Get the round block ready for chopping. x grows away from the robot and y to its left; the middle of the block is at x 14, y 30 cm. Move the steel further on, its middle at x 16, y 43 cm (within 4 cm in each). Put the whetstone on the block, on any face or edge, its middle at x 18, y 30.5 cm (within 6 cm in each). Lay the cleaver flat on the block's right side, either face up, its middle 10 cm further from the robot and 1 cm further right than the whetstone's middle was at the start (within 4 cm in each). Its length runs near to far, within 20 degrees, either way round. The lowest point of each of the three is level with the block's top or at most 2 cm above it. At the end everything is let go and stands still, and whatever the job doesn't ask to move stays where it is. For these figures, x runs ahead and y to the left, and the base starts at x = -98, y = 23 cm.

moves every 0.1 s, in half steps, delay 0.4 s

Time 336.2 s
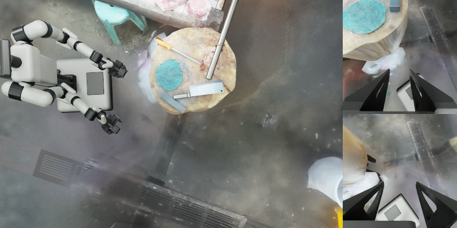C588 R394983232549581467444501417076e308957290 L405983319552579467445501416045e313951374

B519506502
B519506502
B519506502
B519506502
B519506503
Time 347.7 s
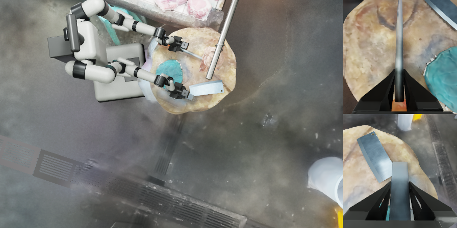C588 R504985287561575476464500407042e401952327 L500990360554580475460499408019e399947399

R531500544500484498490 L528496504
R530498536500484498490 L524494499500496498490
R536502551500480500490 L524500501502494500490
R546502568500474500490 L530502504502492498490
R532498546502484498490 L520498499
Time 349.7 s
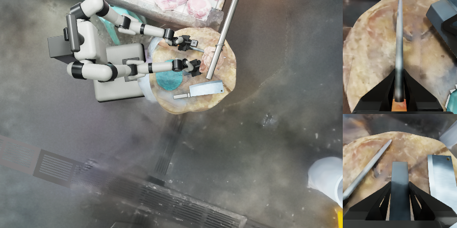C588 R533989331564575515524499403042e420939320 L515996365558580483472500404019e409940391

R503512510 L503500494
R503510508 L503502494
R503510508 L503506494
R501508508502502498525 L501504496500502500521
R499506506502502500525 L498504498500502502521
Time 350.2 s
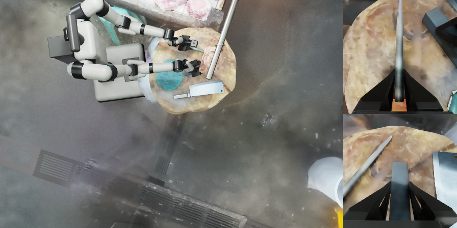C588 R534993331563576516525500403042e421938320 L515997365558580483472500404019e409940391

R497506506502502500523 L496504498500502502519
R494510503502502502506 L494508499
R492514503 L492512499
R491514505 L492510499
R494510503 L492510499
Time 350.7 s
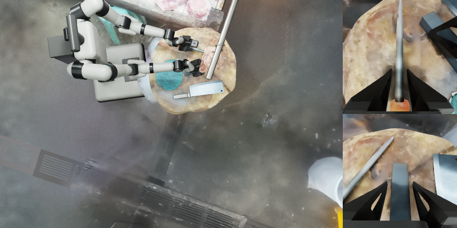C588 R535993332565574517525500403062e422938320 L516996364559579482472500404037e409940391

R496508501 L494506499
R496506499 L496504499
R496504501
hold
hold
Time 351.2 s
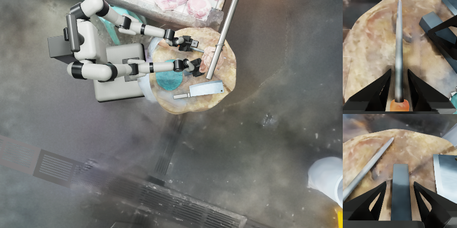C588 R535993332565574516524500403065e422937321 L516996364559579482471500404038e410940391

R502496502
R500496500
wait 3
R494476497 L494474503
R486454496 L485450504
R472434482499500504500 L472418517
R459432460499500508500 L455410524
R455458440496502512500 L442440541
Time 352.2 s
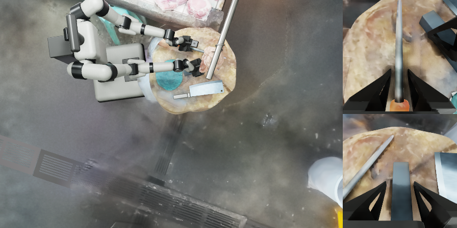C588 R535994332565575516524501403065e421938321 L516996364558579482471500404038e409940391

R456488434496504514500 L440472547
R456502436496504516500 L435492548
R473500460497502510500 L458500531
R475492460499500508496 L471494520
R466490451498502512500 L471490520
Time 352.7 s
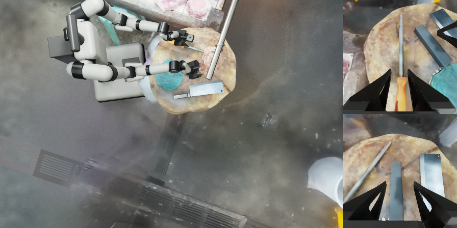C588 R527980325561577515522501402065e417943316 L507978369560578482471500404038e403945397

R462490433496504514500 L468488526
R461494430496504516500 L480496518
R461488430496504514500 L489500505
R462486433496504512500 L496498498
R462486435496504512500 L498496498
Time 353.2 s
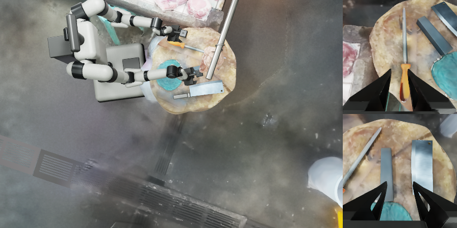C588 R519980314553584512520501402061e415944307 L498977376559579483471501404038e395949403

R460488432496504516500 L498496498
R462484435496504514500 L498496498
R471486442495504509500e496464423
R474492436493506509495e495470443
R476500449493504511495
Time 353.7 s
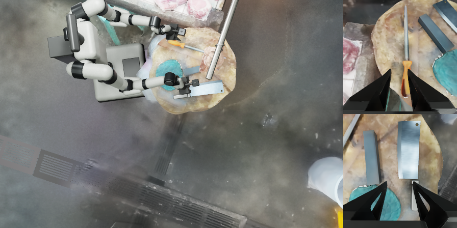C588 R509979299543590509517502401061e413943295 L496977378559579483471501404038e393949404

R479504457495504509500
R483500461495504507500
R487500472497502506500
R490508481
R496512487
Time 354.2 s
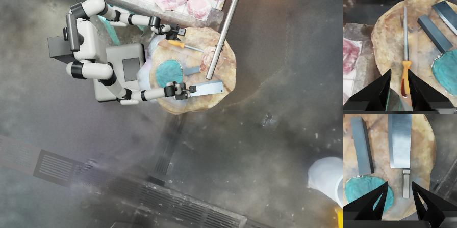C588 R503978290536593507515502401056e411937281 L496977378559579483471500404038e393948405

R497514492
R499516494
R499518496
R497518496
R497510494
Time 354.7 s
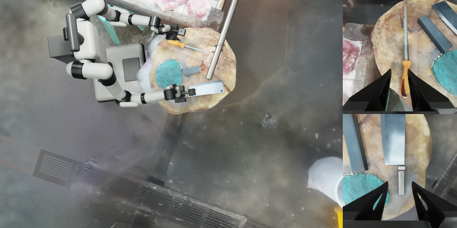C588 R501979285534594505513501401056e411936278 L496977378559579482471500404038e393948405

R499504494
R499502496
R499502496
R501500496
R501500496
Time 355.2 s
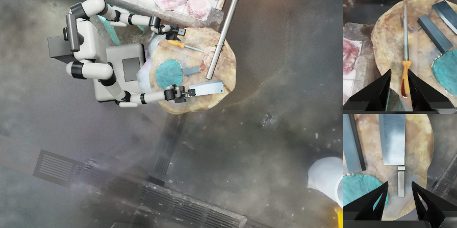C588 R501982285534594506513501401056e410936277 L496977378559579482471500404038e393948405

hold
hold
hold
hold
R504522497
R508546497500496500500
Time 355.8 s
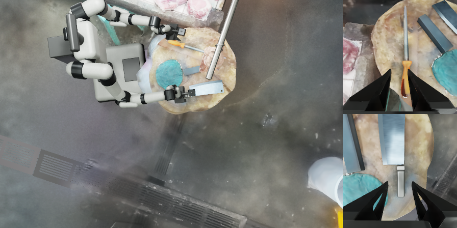C588 R501982285534594505513501401056e410936277 L496977378559579482471500404038e393948405

R507558495
R505552493
R507526495
R504512501
R506508501
R504510502
R500510502
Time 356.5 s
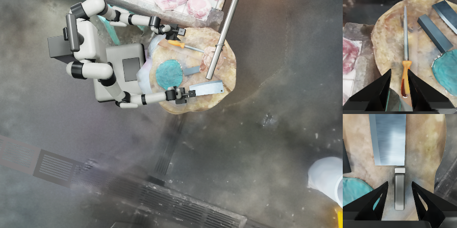C588 R502995284533594506515501401056e410935276 L496977378559579482471500404038e393948405

R503502504500498498460
R501500504500498498460
R500498502500500500460
R502494498500500500474
R502494500500500500474
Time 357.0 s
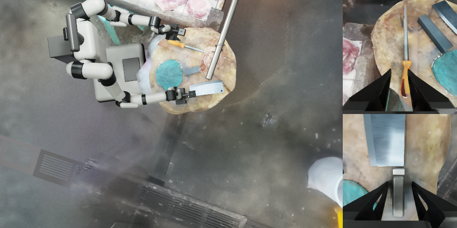C588 R502998284533594506515501401049e410935276 L496977378559579482471500404038e393948405

R500498500500500500474
R500488500
R500478498
R500472500
R502464500
R508460503
R512456502
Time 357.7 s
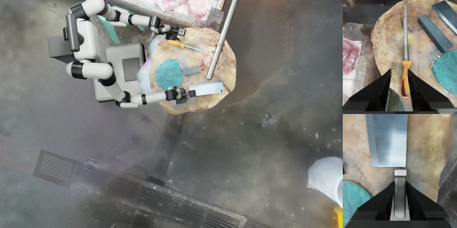C588 R502998284533594506516501401028e410935276 L496977378559579482471500404038e393948405

R516460500499500494490
R520466501499500492490
R520470501499500492490
R520470501499500492490
R520470501499500492490
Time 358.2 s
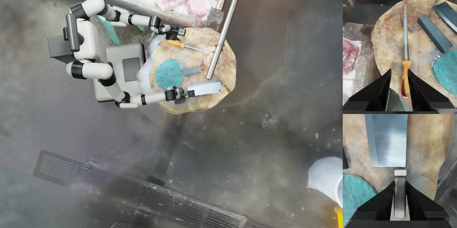C588 R499996284530595507516502401028e410935275 L496977378559579482471500404038e393948405

R520470501499500492490
R516476502
R512482502
R508490501
R504492501
R502496500
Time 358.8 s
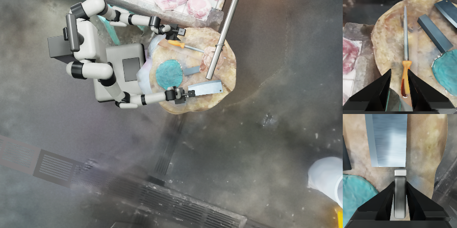C588 R501993284532595506516501401028e410935275 L496977378559579482471500404038e393948405

hold
hold
hold
R486500486502502500490
R469500472502504500490
